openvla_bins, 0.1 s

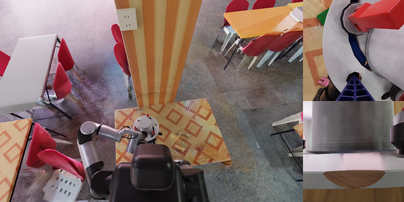R -44 240 1148, -29 -95 10, 95 -28 14, 27. L -67 284 1066, 8 14 99, 67 -74 5, 0. Camera 1314, -2 -48 -88

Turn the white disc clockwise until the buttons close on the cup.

128 128 128 128 128 128 0 124 127 129 128 135 140 0
